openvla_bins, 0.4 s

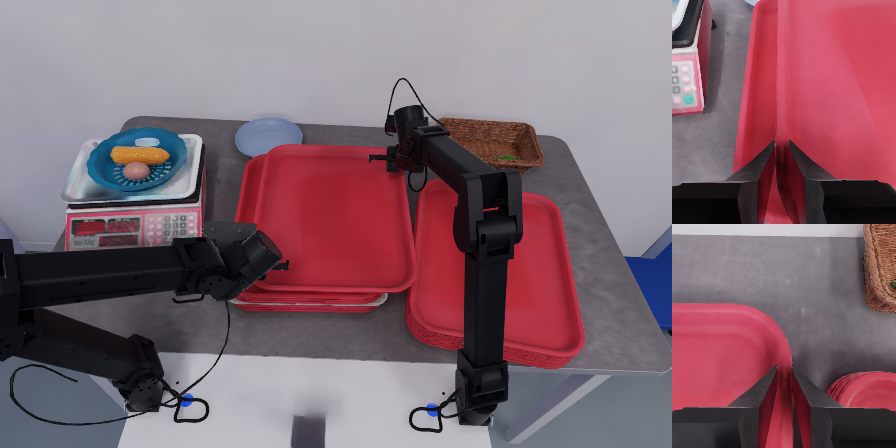R 161 -147 1077, -2 4 100, 100 3 2, 13. L -175 68 870, -2 -13 99, 100 3 2, 12. Camera 840, 4 -65 -76

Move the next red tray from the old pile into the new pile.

208 146 112 127 135 136 0 196 135 121 127 135 136 0
